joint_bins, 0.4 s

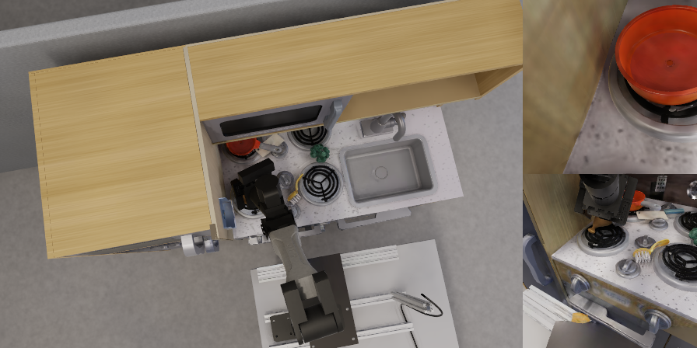R joints 7 100 46 12 -16 2, 398 99 39, 68 37 -64, 30 -93 -21, 66. Camera 233 85 1274, 16 -3 -99, -18 -98 0

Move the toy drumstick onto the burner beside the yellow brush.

134 128 129 124 141 122 214
